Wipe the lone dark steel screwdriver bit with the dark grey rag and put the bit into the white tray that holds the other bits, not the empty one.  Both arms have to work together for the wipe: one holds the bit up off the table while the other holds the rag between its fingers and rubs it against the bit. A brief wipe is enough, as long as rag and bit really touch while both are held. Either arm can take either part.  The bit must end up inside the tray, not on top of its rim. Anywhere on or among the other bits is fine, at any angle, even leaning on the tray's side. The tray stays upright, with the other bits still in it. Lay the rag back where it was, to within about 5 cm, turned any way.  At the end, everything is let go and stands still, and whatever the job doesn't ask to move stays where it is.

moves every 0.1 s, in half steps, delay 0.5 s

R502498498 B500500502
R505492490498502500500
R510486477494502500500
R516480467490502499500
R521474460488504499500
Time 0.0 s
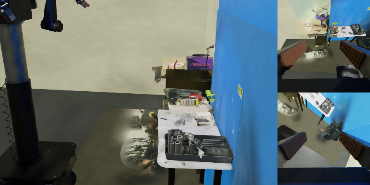C520 R361541580556583496543467416075 L400541836576565494490503401076 E500545

R529468456486504501500
R533464452484502503500
R541460451480500503500
R553456454478500501500
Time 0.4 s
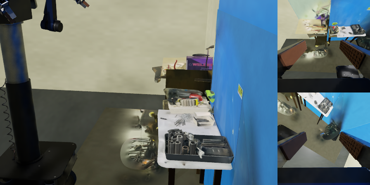C520 R363539576556583493542464417075 L400541836576565494490503401076 E500545

R564456462478498503500
R574460471478494505500
R587470484478490507500
R600484499479486509500
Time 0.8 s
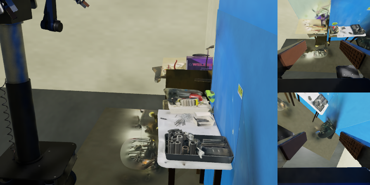C520 R370532567555582483541456420075 L400541836576565494490503401076 E500545

R611504515479484511500
R618526530481480511500
R622554548485478513500
R619586564489476517500
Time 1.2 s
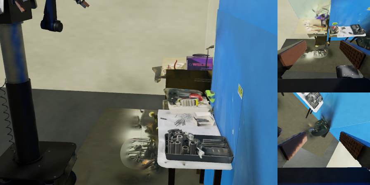C520 R386523559554579472545445430075 L400541836576565494490503401076 E500545

R610618581493474518500
R594648592497474520500
R575674603501474522500
R550696613505474522500
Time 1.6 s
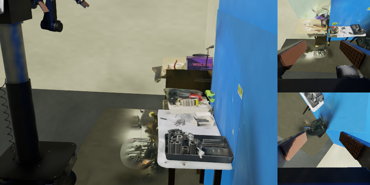C520 R411526564553579469557440445075 L400541836576565494490503401076 E500545

R520710619509476521500
R490716623514478523500
R462716627518480523500
R436710626520484523500
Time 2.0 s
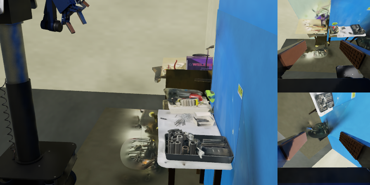C520 R435554583547585476574447459075 L400541836576565494490503401076 E500545

R416696622520486523500
R403676616519488521500
R395654611519492519500
R394630603519494517500
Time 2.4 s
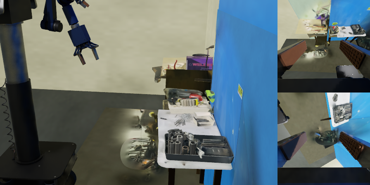C520 R438600609536593492588464469075 L399541836576565494490503401076 E500545

R400606591517496515500
R411582576515498513500
R428560563511498509500
R451540545506498506500
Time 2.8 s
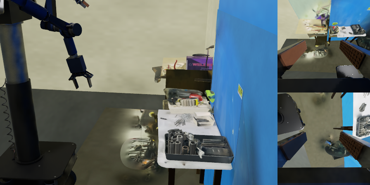C520 R420641635520597510595483473075 L399541837576565494490503400076 E500545

R474518526504498504500
R495504508
R506498502
R506494502
